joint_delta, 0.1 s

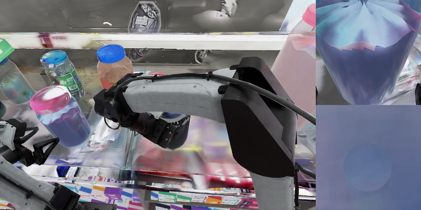R joints 63 116 93 -71 30 96, 241 41 112, 42 -28 -86, -52 -85 2, 97. L joints 77 97 45 -61 69 115, 197 406 111, 87 -35 -33, -37 -93 0, 98. Camera -82 -5 568, 68 9 -72, 8 -100 -4

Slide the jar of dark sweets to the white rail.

R428459457530524442501
